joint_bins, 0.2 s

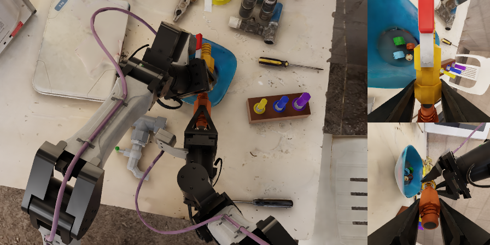R joints 47 111 36 62 40 -83, 374 12 126, 98 11 -17, 16 5 99, 33. L joints -17 118 88 -32 26 -40, 452 20 113, 29 -54 -79, 19 -78 60, 40. Camera 142 12 990, 23 4 -97, 17 -99 0

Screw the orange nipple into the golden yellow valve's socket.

127 130 130 128 127 128 0 128 128 128 128 128 128 0
